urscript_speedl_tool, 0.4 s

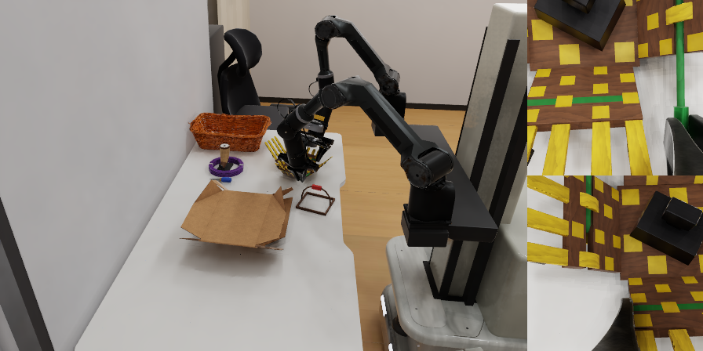R 166 720 1425, -32 85 -43, -81 0 59, 72. L 126 718 1260, 20 94 26, 80 -1 -59, 8. Camera 758, 0 49 87, 100 0 0

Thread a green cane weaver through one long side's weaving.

speedl(in_tool([0.000, 0.000, 0.000, 0.00, 0.00, 0.00]), a=5) # right
rq_move(175) # right
speedl(in_tool([0.049, 0.002, 0.019, 0.00, 0.00, 0.00]), a=5) # left
rq_move(255) # left
